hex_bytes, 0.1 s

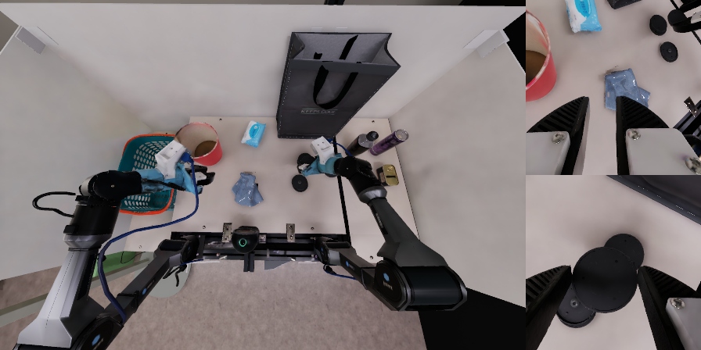R 202 598 232, -22 88 41, 89 2 45, 73. L -187 473 146, 49 80 36, 79 -24 -56, 27. Camera 690, 0 96 28, 100 0 0

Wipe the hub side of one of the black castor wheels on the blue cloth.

81078780D8357F37B26AE8058218397BF7FA81CBA4
